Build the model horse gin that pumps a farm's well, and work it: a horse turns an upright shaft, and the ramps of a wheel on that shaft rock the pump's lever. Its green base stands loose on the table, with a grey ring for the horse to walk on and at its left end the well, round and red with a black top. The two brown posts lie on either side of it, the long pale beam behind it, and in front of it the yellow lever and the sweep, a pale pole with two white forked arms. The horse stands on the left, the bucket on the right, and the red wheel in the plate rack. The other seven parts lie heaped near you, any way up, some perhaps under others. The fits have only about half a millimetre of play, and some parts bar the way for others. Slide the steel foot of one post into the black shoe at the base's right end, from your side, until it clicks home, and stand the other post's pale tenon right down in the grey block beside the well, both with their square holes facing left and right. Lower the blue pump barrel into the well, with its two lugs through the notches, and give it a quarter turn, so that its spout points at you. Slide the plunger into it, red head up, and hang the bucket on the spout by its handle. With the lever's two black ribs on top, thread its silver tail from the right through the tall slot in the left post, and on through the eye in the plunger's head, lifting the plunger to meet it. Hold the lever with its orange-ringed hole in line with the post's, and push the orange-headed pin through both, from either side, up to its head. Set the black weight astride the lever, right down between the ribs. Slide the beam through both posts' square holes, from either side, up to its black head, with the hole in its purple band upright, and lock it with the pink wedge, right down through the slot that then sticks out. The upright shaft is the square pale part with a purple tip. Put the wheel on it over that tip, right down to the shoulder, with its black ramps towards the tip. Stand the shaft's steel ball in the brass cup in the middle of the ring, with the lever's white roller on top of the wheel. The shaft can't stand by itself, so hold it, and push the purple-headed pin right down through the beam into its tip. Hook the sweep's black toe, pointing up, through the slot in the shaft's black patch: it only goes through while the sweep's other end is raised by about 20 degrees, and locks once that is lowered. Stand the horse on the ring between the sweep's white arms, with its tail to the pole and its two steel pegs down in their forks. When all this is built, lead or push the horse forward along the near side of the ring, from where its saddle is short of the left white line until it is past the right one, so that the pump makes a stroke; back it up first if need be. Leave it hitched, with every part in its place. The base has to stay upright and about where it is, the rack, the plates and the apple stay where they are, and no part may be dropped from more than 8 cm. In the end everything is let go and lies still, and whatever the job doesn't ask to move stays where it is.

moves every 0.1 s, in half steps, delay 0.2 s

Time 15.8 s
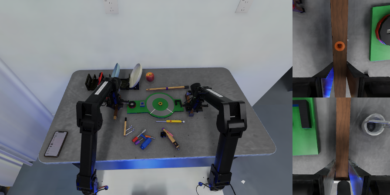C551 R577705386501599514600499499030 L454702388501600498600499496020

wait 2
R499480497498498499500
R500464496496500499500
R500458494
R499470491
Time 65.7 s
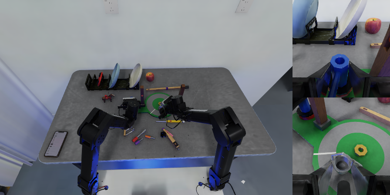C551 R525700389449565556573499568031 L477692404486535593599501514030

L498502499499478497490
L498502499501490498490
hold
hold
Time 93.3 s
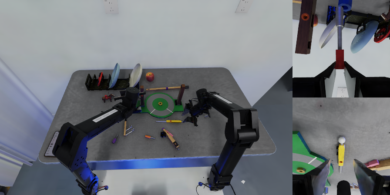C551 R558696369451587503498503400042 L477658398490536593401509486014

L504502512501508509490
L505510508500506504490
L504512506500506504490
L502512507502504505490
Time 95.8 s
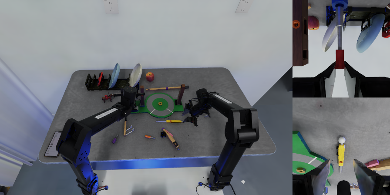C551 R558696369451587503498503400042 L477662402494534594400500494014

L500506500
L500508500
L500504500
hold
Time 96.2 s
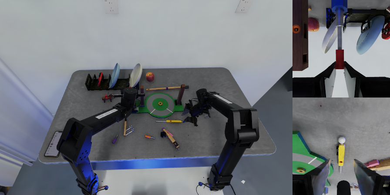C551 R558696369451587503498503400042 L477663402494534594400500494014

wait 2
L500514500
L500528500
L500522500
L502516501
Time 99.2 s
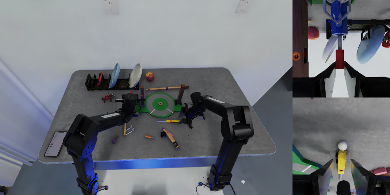C551 R553705369451587502499502400030 L477674402494534594400500494014

R496508500
R498504499
hold
hold
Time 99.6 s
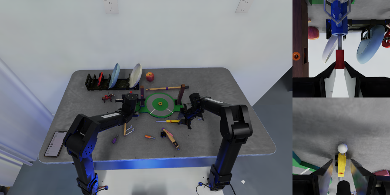C551 R552707369451587502499502400030 L477674402494534594400499494014

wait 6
R500500500500500500470
R500500500500500500470
R500500500500500500484
R502502501500500500487
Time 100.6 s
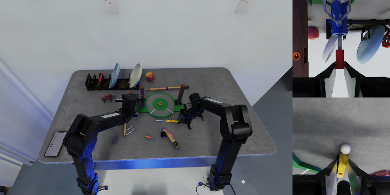C551 R552707369451587503499502400015 L477674402494534594400499494014

R502500501500500500487
R500500500500500500487
R500476500
R499450502503500499490
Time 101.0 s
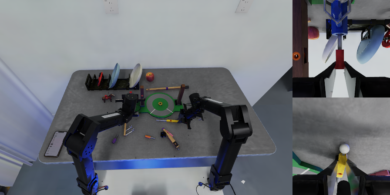C551 R552707370451587503499502400014 L477674402494534594400499494014

R495442513516500502490
R489452524531498503490
R484468532539498504490
R483472541544498503490
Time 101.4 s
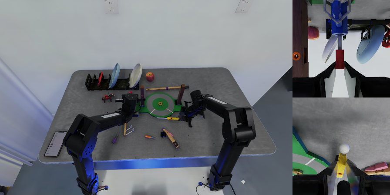C551 R552699371452587509499510401014 L477674402494534594400499494014

R484472543544498501490
R484470543546496502490
R484468543548496503490
R483466545548496503490
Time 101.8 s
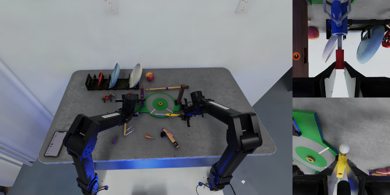C551 R550696377451582530500535406014 L477674402494534594400499494014

R483464547548496503490
R483462547548496503490
R483462545550496504490
R481460544550496504490
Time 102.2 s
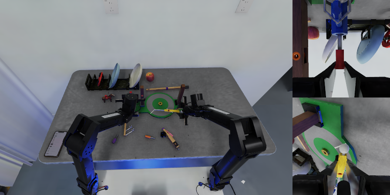C551 R547693383450571550500557418014 L477674402494534594400499494014

R481458544551494502490
R481458544552494502490
R482460542551496502490
R483458541551496502490
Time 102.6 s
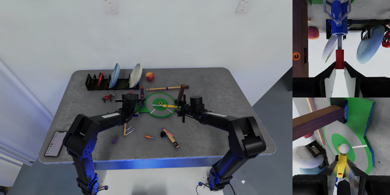C551 R545689390449555566501577437014 L477674402494534594400499494014

R483454541552496502490
R484456539552494502490
R482454538551494500490
R482452536551494500490
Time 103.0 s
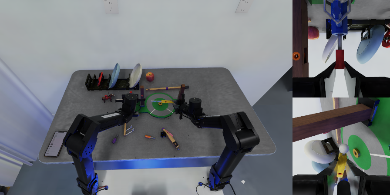C551 R543685396448535578501591459014 L477674402494534594400499494014

R481452534553496500490
R482452532551496502490
R486458520538496501490
R482466508525496501490
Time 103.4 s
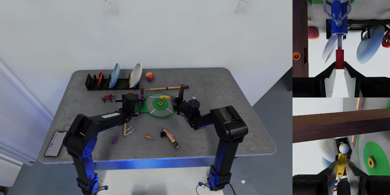C551 R540681402447513583501599485014 L477674402494534594400499494014

R478474502515496499490
R476480502513496499490
R480482503511498498490
R480486501511498500490
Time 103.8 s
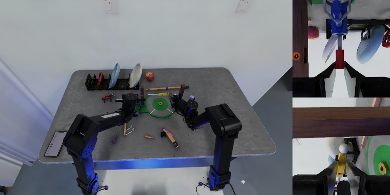C551 R537678404446506584500600493014 L477674402494534594400499494014

R480484501511498500490
R480484501511498500490
R487482501511498500490
R492484499509498499490
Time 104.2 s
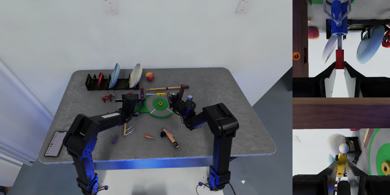C551 R534678404446504584500600495014 L477674402494534594400499494014

R496486499507498498490
R496486499507498498490
R494486498507498498490
R494486498506498500490
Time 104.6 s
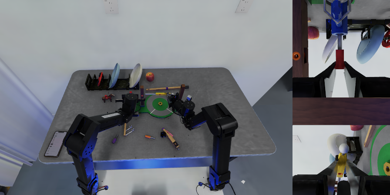C551 R534678404446504584501600496014 L477674402494534594400500494014

R496488499506498500490
R498490499
R498494499
hold
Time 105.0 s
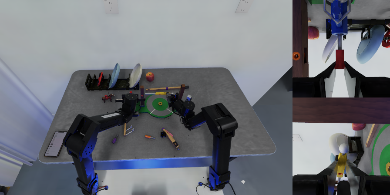C551 R533677404446501584501600499014 L477674402494534594400500494014

hold
R490498498501500496490
R482498498504500495490
R471500498504500495490
R470504500502502494490
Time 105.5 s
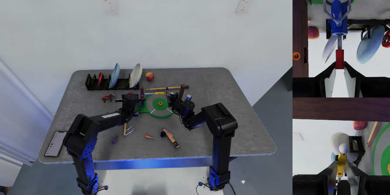C551 R531676404445501583502600501014 L477674402494534594400500494014

R464506499
R462510499
R462512499
R470512500
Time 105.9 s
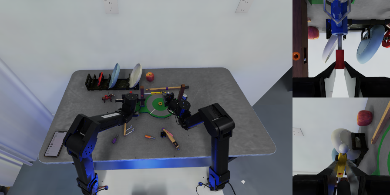C551 R524675403445499583504600503014 L477674402494534594400500494014

R477512500
R489512502
R491512501
R489512500
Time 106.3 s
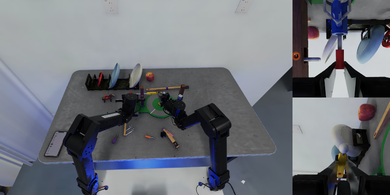C551 R519675403445500583504600503014 L477674402494534594400500494014

R485512501
R485512501
R487512501
R489512500
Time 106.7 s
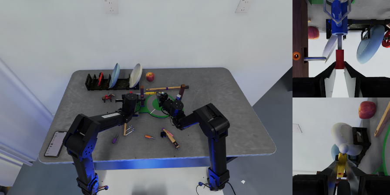C551 R516675403445500583504600503014 L477674402494534594400500494014

R496512500
R499512502
R501512503
R502512501
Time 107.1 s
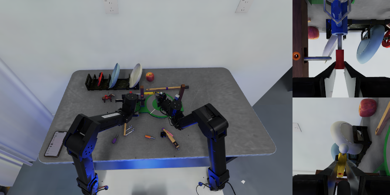C551 R515675403445500583504600503014 L477674402494534594400500494014

R502512501
R502512501
R502510501
R500506500
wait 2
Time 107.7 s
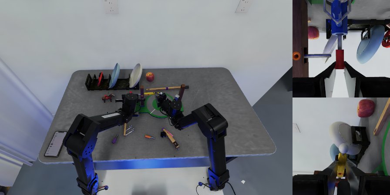C551 R515676403445501584505600502014 L477674402494534594400500494014

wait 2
R494500500497502501490
R487500500
R489500500
R491498501
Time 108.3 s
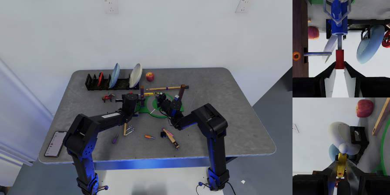C551 R514677403446502584505600501014 L477674402494534594400500494014

R489498500
R485496501
R485498501
R491500501
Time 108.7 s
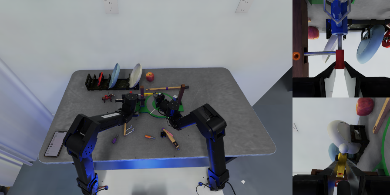C551 R512677403446502584505600501014 L477674402494534594400499494014

hold
hold
hold
L500500500500500500514
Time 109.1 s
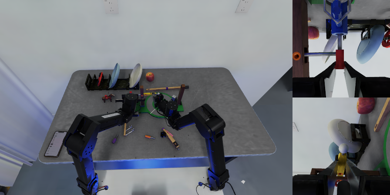C551 R511677403446502584505600501014 L477674402494534594400499494014

L500502500500500500512
L500502500500500500509
R500496500
R500496500
R500494500
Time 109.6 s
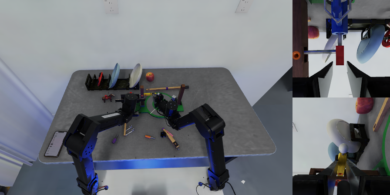C551 R510677403446503584505600500014 L477674402494533594400500494025

R500496500 L502494473
R500496500 L503484446498500499500
R500496500 L507488441487494489500
R500496500 L506504449475488480500
R494496500 L503522458467486475500
R487496500 L503526463465486472500
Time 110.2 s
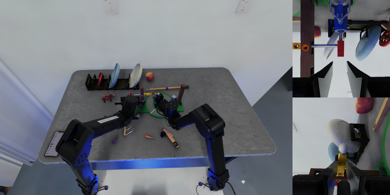C551 R510677403446503584505600500014 L478671393493539592400504491025

R484498498 L504526465465486472500
R485504499 L509528463465486472500
R485506499 L509526463466486470500
R484506498 L509526463466486470500
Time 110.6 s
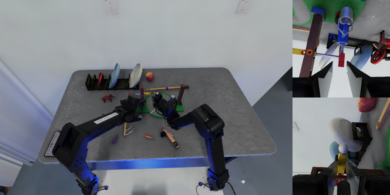C551 R508676403446501584504600501014 L479675387493558581404517479025

R484506498 L509526463464486470500
R484506498 L510526461464486472500
R490508498 L508526460464486472500
R496508500 L508526460464486470500
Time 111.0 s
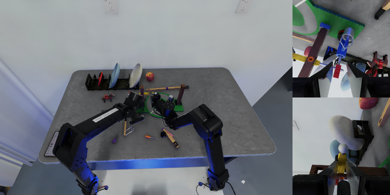C551 R505676403446501584504600501014 L481678381497574568410528466025

R500508500 L510524461464486470500
R500508500 L512522462464486470500
R500508500 L513522460464486472500
R500508500 L511522459464486472500
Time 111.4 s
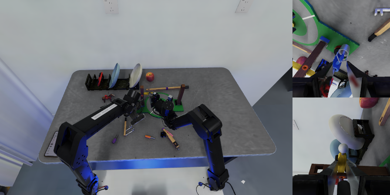C551 R505676403446501584504600501014 L482681375506585552419534452025

R500508500 L512520457462486469500
R500506500 L513518458462484469500
L513518458464484470500
L513518458464486470500
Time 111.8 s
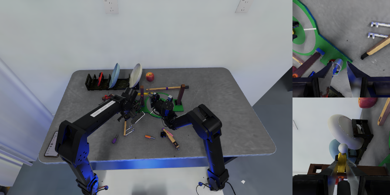C551 R505676403446502584504600501014 L483685369517592534430536438025

L513516458462486469500
L514518456462486471500
L514516456462486471500
L516516457462486469500
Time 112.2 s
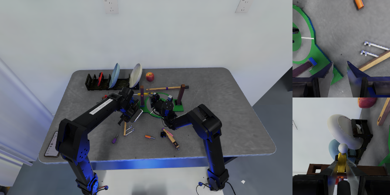C551 R505676403446502584504600500014 L484688364530594518443533425025

L515516454462486469500
L514514456462486469500
L516512457462484469500
L516512457461484468500
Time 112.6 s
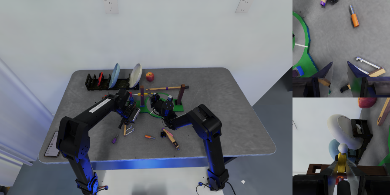C551 R505677403446502584504600500014 L486690358545589503455526415025

L515510459462486469500
L515508461462486469500
L517506459462486469500
L519508460463484467500
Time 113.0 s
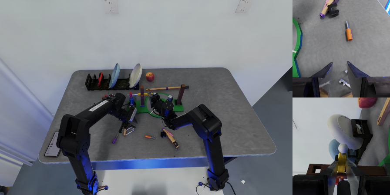C551 R505677403446502584504600501014 L488693352560580490467514407025

L524510469473490475500
L527508480484494486500
L525506486491498490500
L522506487492498493500
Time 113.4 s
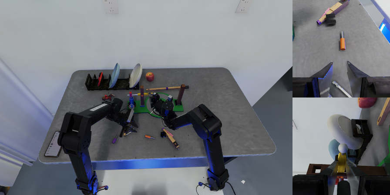C551 R505677403446502584504600501014 L491696348570570484474503403025

L517506487492498493500
L517504487492498493500
L516504487491498495500
L517504487491498495500
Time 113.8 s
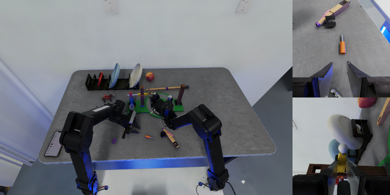C551 R505677403446502584504600501014 L493699347571568483475502403025

L513502488491498495500
L509498488494498493500
L506496489494500493500
L505494491495500496500
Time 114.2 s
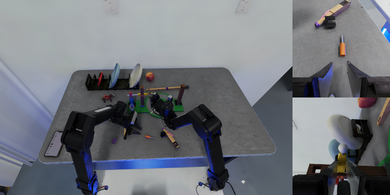C551 R505677403446502584504600501014 L495700346572567483476501403025

L505492491495500496500
L505492491495500496500
L505494493495500496500
L502498494
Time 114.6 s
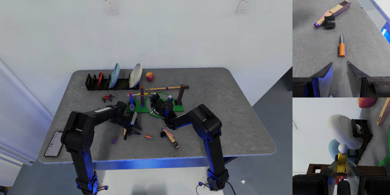C551 R505677403446502584504600501014 L495700346573566483476501403025

hold
hold
hold
L515514495
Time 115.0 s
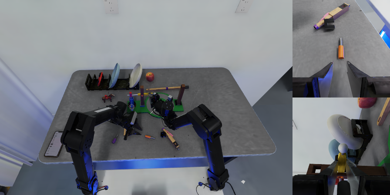C551 R505677403446502584504600501014 L496699345573565482476500403025

L526524493
L523522496
L519518501
L517518500
L518518498499498502500
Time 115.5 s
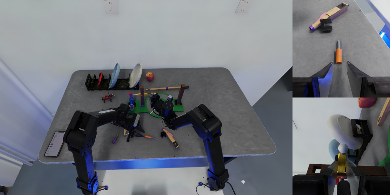C551 R505677403446502584504600501014 L500703343574565481476499403025

L515514501
L509510503
L507512505
L508514503
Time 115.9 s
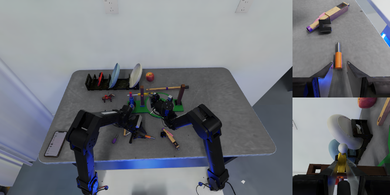C551 R505677403446502584504600501014 L503705342574565480476497403025

L508516501
L508514503
L502510505
L498506506
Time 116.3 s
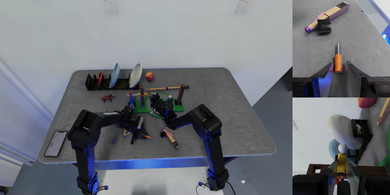C551 R505677403446502584504600501014 L505707342574565480476497403025

L498506506
L496506505
L498506506
L499504504
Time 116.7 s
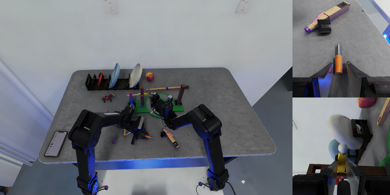C551 R505677403446502584504600501014 L505707342574565480476497403025

hold
hold
hold
hold
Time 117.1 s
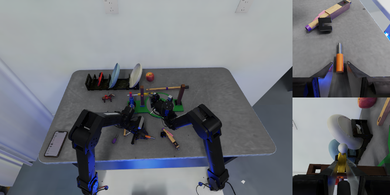C551 R505677403446502584504600501014 L505708342573566481477498403025

R500498500 L500500500500500500475
R501496498 L498500499500500500475
L499472502501498498488
L499446502499496497488
R500494500 L500438513495484496488
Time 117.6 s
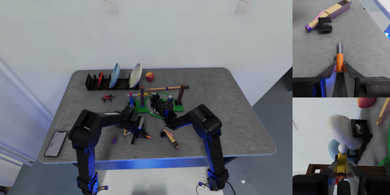C551 R505677402446502584505600500014 L505707342573566482477498403012

R500494500 L499448521492470493490
R500496500 L498458527489462490490
L499462532489458490490
L498464533490458488490
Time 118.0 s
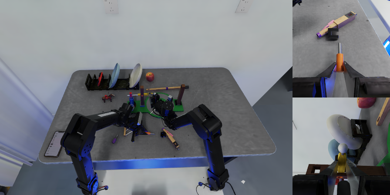C551 R505677402446502584505600500014 L504697345577563491492495400012

L498466535489456490490
L497468537491456490490
L499468538491456490490
L499468538492456488490
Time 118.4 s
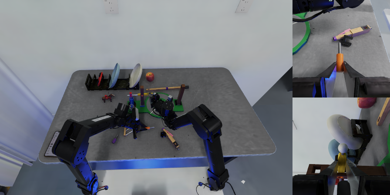C551 R505677402446502584505600500014 L503692351581559508519487403012

L496470539492456488490
L496470539493456489490
L497470537493456489490
L497470537493456489490
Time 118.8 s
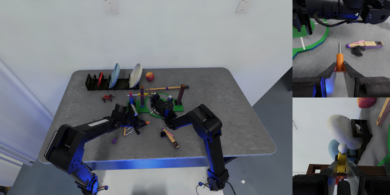C551 R505677402446502584505600500014 L502688357579556526544479412012

L494472538493456489490
L494474538493456489490
L494474538493456489490
L494474538493456489490
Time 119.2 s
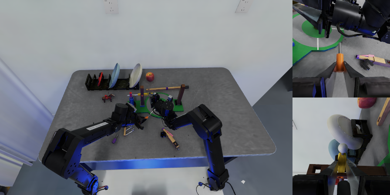C551 R505677403446502584504600500014 L501684363572554543564471429012

L492474538493456489490
L494472540496456488490
L494472540496456488490
L494474540496454488490
